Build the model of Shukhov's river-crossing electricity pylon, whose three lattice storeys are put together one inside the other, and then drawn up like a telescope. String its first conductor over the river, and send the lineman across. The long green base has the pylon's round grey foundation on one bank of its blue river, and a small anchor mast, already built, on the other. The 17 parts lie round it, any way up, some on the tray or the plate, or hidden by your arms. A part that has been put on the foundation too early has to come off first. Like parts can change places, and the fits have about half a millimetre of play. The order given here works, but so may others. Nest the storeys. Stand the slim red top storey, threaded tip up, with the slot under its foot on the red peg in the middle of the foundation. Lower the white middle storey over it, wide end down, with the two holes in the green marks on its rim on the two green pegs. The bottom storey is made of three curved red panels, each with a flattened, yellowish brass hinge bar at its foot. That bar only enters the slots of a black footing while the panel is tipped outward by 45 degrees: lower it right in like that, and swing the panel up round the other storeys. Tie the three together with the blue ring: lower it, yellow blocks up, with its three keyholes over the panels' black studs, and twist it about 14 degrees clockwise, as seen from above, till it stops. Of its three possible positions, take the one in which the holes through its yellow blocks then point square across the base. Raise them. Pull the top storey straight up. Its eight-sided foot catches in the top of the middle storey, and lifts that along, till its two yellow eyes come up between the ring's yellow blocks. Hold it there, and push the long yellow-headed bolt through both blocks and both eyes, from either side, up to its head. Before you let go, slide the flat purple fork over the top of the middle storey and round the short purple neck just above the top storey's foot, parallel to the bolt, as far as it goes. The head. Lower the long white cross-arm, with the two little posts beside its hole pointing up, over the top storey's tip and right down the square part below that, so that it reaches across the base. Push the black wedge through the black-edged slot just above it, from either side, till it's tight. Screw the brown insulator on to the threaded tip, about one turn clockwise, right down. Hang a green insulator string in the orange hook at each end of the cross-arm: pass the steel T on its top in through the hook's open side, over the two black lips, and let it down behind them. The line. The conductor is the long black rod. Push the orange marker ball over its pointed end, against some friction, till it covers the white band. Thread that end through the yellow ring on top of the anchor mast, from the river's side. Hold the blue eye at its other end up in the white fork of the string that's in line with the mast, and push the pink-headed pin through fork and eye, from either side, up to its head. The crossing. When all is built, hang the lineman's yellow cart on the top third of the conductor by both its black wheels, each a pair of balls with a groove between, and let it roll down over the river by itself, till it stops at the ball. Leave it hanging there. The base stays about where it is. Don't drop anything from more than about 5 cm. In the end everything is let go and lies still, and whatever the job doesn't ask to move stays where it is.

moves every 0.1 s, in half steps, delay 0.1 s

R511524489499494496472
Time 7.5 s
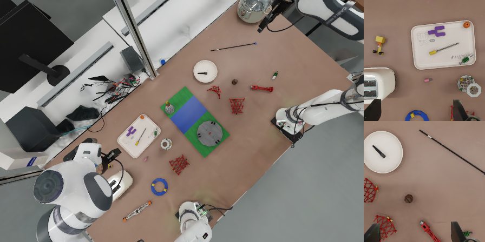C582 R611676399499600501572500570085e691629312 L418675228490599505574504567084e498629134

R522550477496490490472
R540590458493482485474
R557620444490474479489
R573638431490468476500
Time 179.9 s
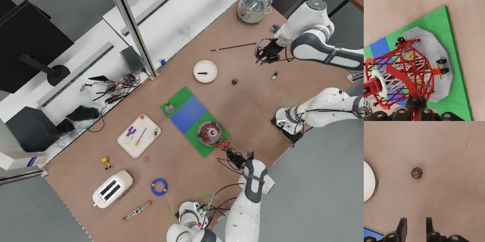C582 R619710367489599490591505460025e713626293 L573761238455569556526570434007e531635149

L504498507
L503498503
hold
hold
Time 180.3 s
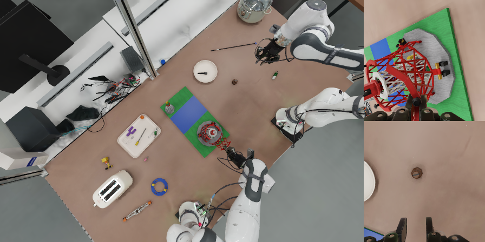C582 R619710367489599490591505460025e713626293 L574761239455569556526570434007e532636149

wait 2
L499504499
L499508499
L499512499
L500514500
L500516500
L501516499
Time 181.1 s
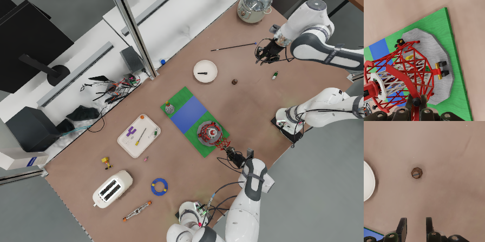C582 R619710367489599490591505460025e713626293 L574762239455569556525570434007e532636150

L501518499
L503518497
L501514499
L501510499
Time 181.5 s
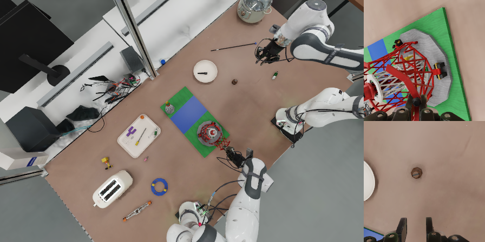C582 R619710367490599489591505460025e713626293 L574764239455569556525571434007e532637152

L501506499
L501504496
L501504496
L501504496
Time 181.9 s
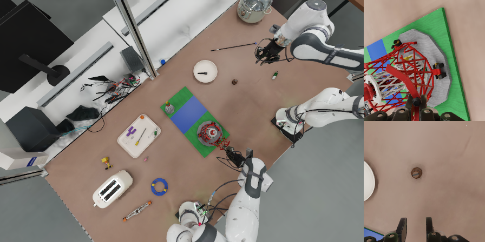C582 R619710367490599489591505460025e713626293 L574765239455569556525571434007e533637152

L501504496
L501504496
L501504496
L500504497
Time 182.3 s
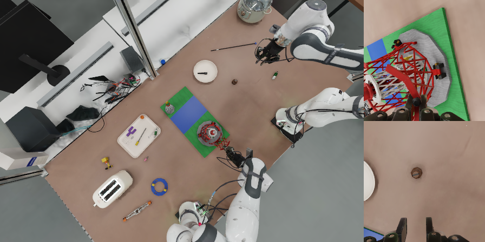C582 R619710367490599489591505460025e713626293 L574765239455569556526571434007e532637152

L500502497
L500502497
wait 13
L494498506493500493493
L489496511484500488493
L483492520476500479493
L476490524469500475493
L469488529467500471493
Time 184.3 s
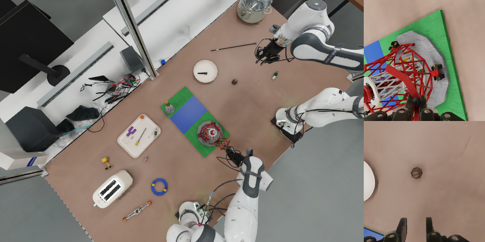C582 R619710367490599489591505460025e713626293 L574764240458574553529566430007e531636151

L469490529468500472493
L468492527470500474493
L468494525470500474493
L468498525471500475493
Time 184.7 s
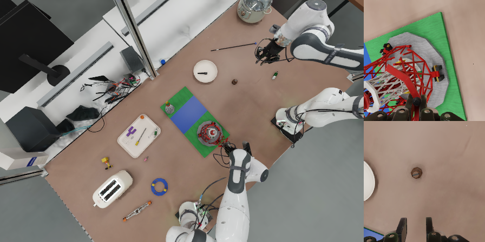C582 R619710367490599489591505460025e713626293 L570763244470587539538548421007e525634150

L468498525471500475493
L476500519477500483493
L478502517480502486493
L483502514481502488493
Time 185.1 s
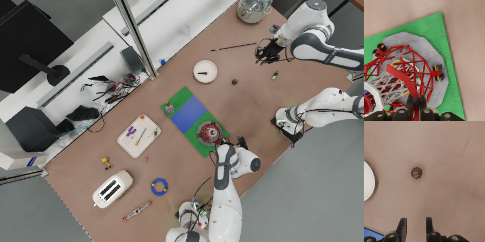C582 R619710367490599489591505460025e713626293 L567763247480594529542535416007e522634151

L485502516480502486493
L487502513483502489493
L487502513483502489493
L489502514483502489493
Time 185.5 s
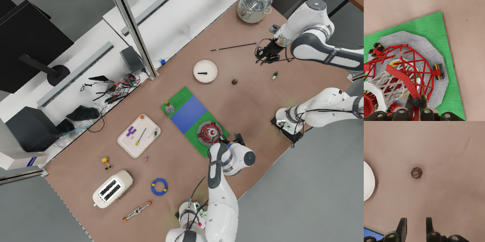C582 R619710367490599489591505460025e713626293 L565763249485596522544526414007e520634152

L488502516480502486493
L490502513484502490493
L494502509487502493493
L499500504491502497493
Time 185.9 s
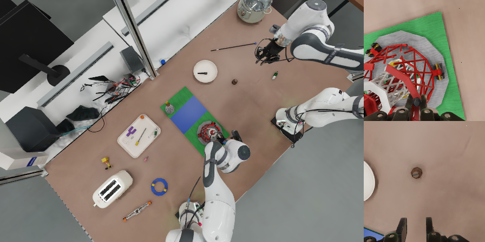C582 R619710367490599489591505460025e713626293 L563763250490598517545520413007e519635153

L501500501493502499493
L501500501493502499493
L501500501493502499493
L501500501493502499514
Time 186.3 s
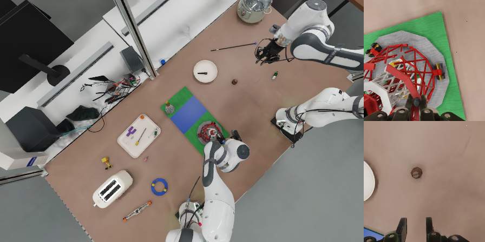C582 R619710367490599489591505460025e713626293 L563763250491598517545519413007e519635154

L501500501493502499514
L501500501493502499514
L501496504493502499506
L502488507
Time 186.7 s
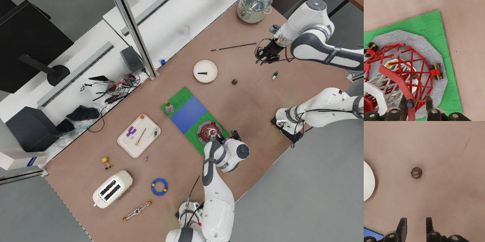C582 R619710367490599489591505460025e713626293 L564765250491599515545517412021e519635155

L500484508
L500486506
L500492500
L500496497
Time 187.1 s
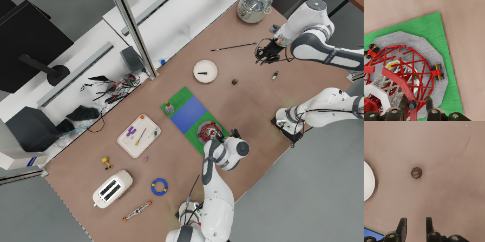C582 R619710367490599489591505460025e713626293 L564764251491599514545516412021e519636155

L499498496
L497500497
L497500497
L497500497
L492500503
L486502509
L486490509
L489476509
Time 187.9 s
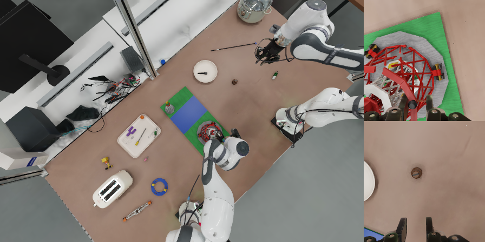C582 R619710367490599489591505460025e713626293 L563764251491599513545516412021e519636155

L494458506
L499440501
L507430487
L515424476
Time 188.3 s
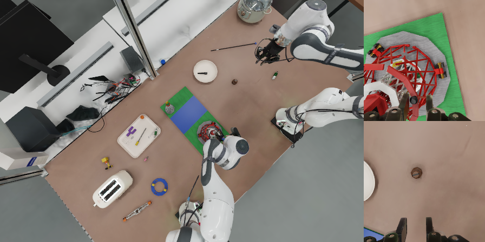C582 R619710367490599489591505460025e713626293 L563759252492599513545515412021e519635153

L522416454503498503500
L527408440501496501500
L488428424497478500518
L445450410493462499518
